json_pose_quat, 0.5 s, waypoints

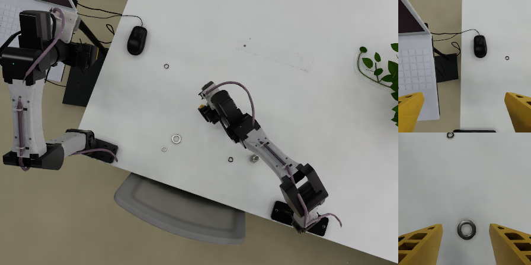R 287 36 76, 34 53 -78, 84 -54 -1, 53. L 273 443 315, 49 0 -87, 1 -100 0, 94. Camera 72 8 1246, 8 3 -100, 32 -95 0
{"right": {"position": [0.287, 0.036, 0.076], "rotation": [0.163, -0.829, -0.450, -0.291], "gripper": 0.053}, "left": {"position": [0.273, 0.443, 0.315], "rotation": [0.000, -0.967, -0.004, -0.254], "gripper": 0.094}}

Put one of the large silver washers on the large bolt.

{"right": {"position": [0.286, 0.031, 0.027], "rotation": [0.150, -0.836, -0.450, -0.276]}}
